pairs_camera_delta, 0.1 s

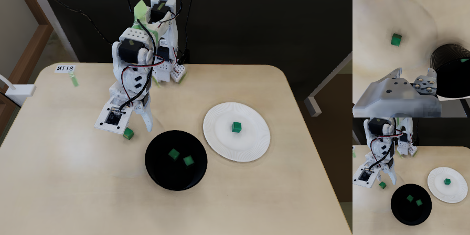R -87 14 410, -13 76 64, 97 23 -7, 43. Camera 456, 4 -54 -84

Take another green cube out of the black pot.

position x=+14 y=+4 z=-11 rotation rx=+0.4 ry=-5.0 rz=-5.1 grip=+1
